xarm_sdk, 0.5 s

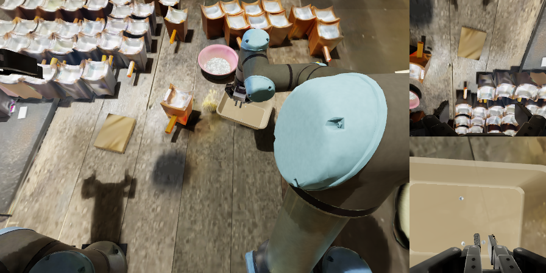R 573 -149 17, 1 1 -100, 35 94 1, 14. L 377 362 420, 49 0 -87, 0 100 0, 88. Camera 80 2 755, 42 -1 -91, -1 -100 1
right.set_servo_cartesian([573.3, -149.1, 17.4, 179.5, 0.1, 159.8])
right.set_gripper_position(131)
left.set_servo_cartesian([377.2, 362.2, 420.1, 179.8, 29.0, -179.9])
left.set_gripper_position(850)

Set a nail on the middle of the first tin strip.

right.set_servo_cartesian([572.9, -149.7, 21.6, 179.6, 0.1, 159.9])
right.set_gripper_position(47)
